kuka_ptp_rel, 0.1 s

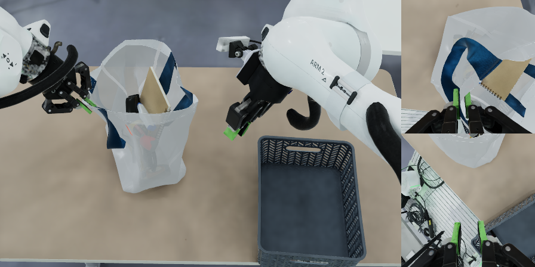R joints 21 -11 4 -111 27 99 -22, 413 -93 308, -15 42 -89, 65 -64 -41, 23. L joints -4 -8 -4 -120 -29 120 -39, 535 230 228, 9 -43 -90, 66 -65 38, 7. Camera -97 -26 1045, 56 0 -83, 0 -100 0

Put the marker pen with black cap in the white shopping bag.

R: PTP_REL {A1 -0.18, A2 -1.10, A3 -0.55, A4 -1.65, A5 -0.48, A6 -0.87, A7 -2.50}
R: GRIP(23.4)
L: GRIP(0.0)
